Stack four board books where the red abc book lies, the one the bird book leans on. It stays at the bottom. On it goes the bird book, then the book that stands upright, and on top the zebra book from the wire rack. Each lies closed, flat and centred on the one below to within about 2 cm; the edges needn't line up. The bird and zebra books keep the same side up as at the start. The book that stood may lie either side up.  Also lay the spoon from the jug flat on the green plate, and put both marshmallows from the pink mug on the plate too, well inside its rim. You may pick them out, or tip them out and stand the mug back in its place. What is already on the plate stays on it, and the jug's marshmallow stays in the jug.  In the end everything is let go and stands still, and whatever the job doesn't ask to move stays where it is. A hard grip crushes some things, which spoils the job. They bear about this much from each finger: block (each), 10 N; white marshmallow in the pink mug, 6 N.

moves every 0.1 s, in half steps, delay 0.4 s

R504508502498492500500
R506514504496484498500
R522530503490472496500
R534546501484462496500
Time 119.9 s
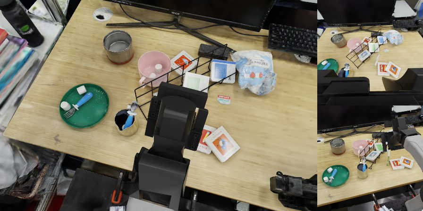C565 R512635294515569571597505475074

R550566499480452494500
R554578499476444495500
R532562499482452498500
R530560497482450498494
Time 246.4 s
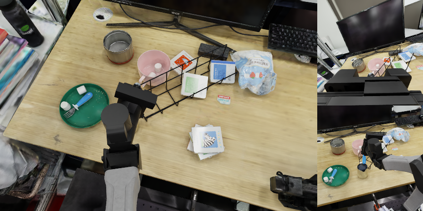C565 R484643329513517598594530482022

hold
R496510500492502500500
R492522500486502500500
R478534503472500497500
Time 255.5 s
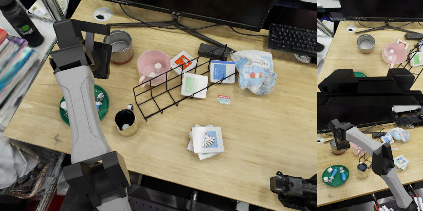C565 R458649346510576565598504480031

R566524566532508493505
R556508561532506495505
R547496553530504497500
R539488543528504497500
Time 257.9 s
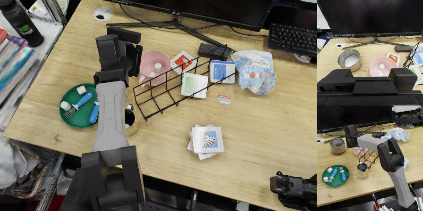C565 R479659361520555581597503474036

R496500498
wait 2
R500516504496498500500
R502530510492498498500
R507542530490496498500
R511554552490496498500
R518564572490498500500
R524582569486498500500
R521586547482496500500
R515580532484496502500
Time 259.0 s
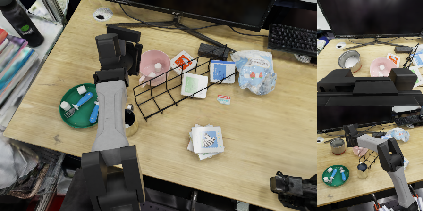C565 R479658364520553582597503474036

R505570528490496504500
R499570524492494504500
R498576518492494504500
R500578516492496504500
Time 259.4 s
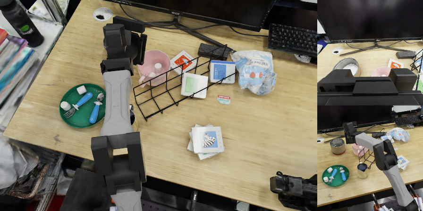C565 R483661375523551583596502472036

R500572516494496504500
R500574514492496504500
R500580510492496504500
R502586510490496502500
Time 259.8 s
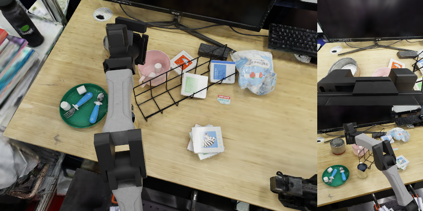C565 R484663376523551583596502472036

R502590508488496502500
R502588506488496502500
R502582504488496502500
R502578502488496502500
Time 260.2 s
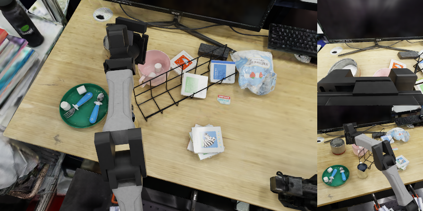C565 R484664378522550584596503472036

R502574504488496504500
R502574504488496504500
R502572504488496504500
R502572504488496504500
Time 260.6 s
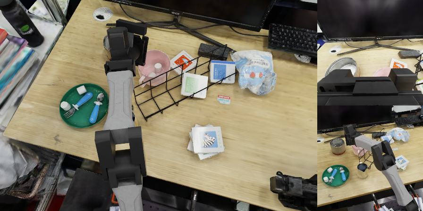C565 R484666378522551583596503473036

R500566502490496502500
R498544502494498502500
R496514502
R496494502
R498488502
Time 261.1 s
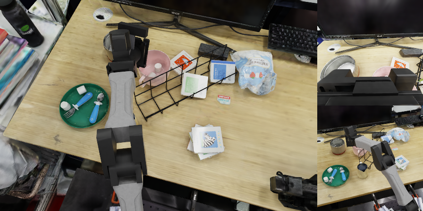C565 R484672378522553582596502473036

R498490502
R498492500
R498494500
R498494500
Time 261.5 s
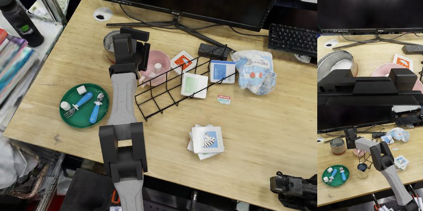C565 R484677378521556581596502474036

R500494498
R500494498
R500494498
R498492500
R498492500500500500493
R498492500500498500493
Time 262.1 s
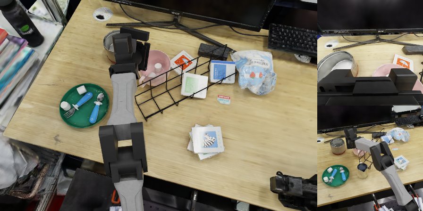C565 R484676378521555581597502474036

R498492500500498500485
R498492500500500500485
R500492500500500500487
R500494500500500500491
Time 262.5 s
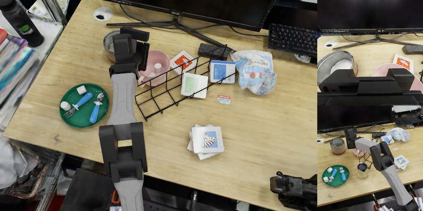C565 R484677378521555581597502474029

R500494500500500500495
R498494500500500500492
R500496500500500500495
R500496500500500500495
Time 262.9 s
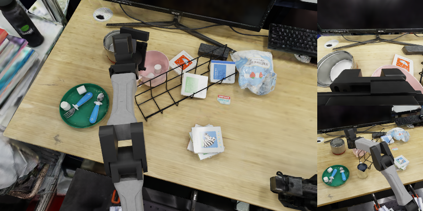C565 R484676378521555581597502474013

hold
R498496498
hold
hold
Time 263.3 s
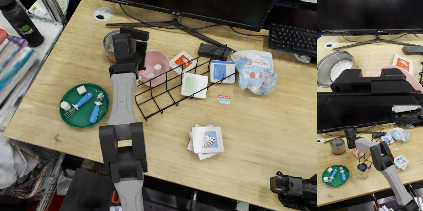C565 R484676378521555581597502474012

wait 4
R500504498498500500490
R500510498494502500490
R494498502494502500490
R488488506
R478472505
R468468499
R460476495494502498490
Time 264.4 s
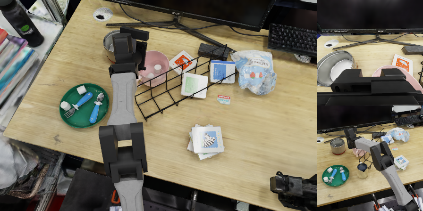C565 R484675377521556580597502474012

R458484493494502498490
R468498497496502496490
R482514500496502494490
R498532502492504494490
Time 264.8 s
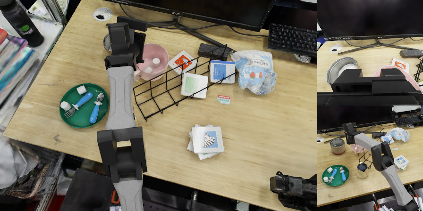C565 R482664378520555581597504474011

R506536504494506494490
R506534508496506494490
R506538508496506494490
R506536508498506494490
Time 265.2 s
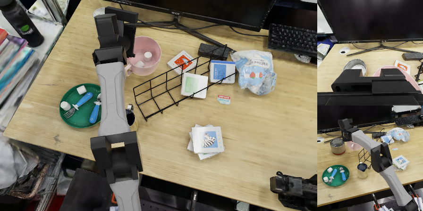C565 R475656377517554583597506477011

R506534510498506494490
R504532510500506496490
R502524510
R498506508
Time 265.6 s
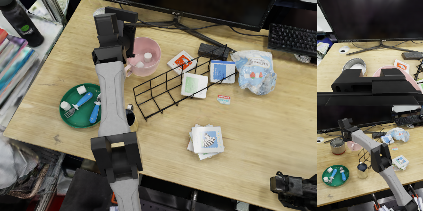C565 R476656377517555582597505476011

R496492508
R496490508
R498494504
hold
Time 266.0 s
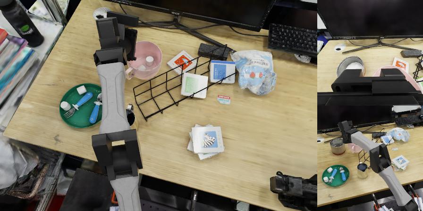C565 R477662377521557580596502474011

hold
R500496496
R500492498
R500490498
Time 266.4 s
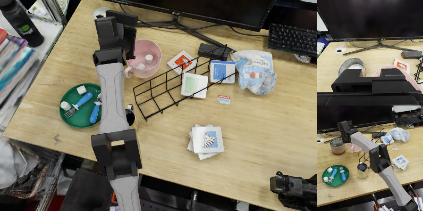C565 R476661378521555581596503474011

R500490498
R488482490498498506490
R477476479496496512490
R453468463492494520490
R431458446489490526490
R423450442489488528490
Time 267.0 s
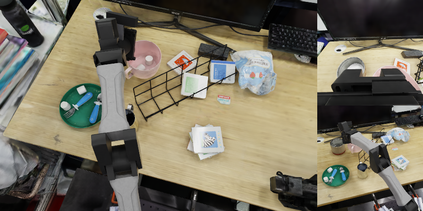C565 R476662378521555581596503473011

R416436436491486530490
R416432434489486532490
R418442428487486534490
R436458436485488528490
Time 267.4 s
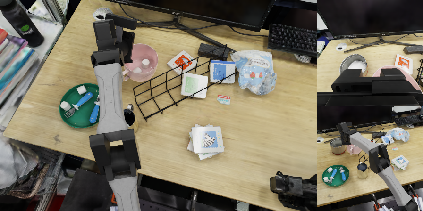C565 R472663375517559578596508473011

R434462434485488530490
R428464432483488530490
R420462426483486534490
R430462434485488528490
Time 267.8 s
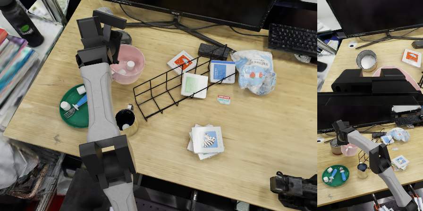C565 R459656368506563578595520477011

R428460432485486530490
R426458430485486532490
R422458426485486534490
R434462432485488530490
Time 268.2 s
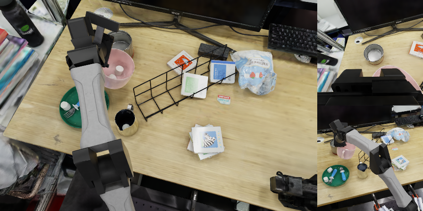C565 R449653362496567574593530479011

R428460432487488530490
R424460432485486532490
R418460426485486536490
R432462438487488532490
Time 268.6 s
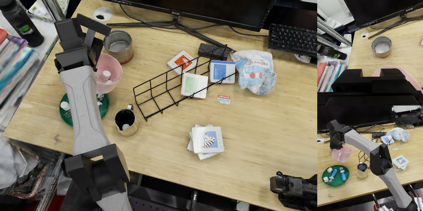C565 R439650355484569571590540481011

R430460434487488532490
R424454438489488534490
R418452434489486538490
R427450444493488534490
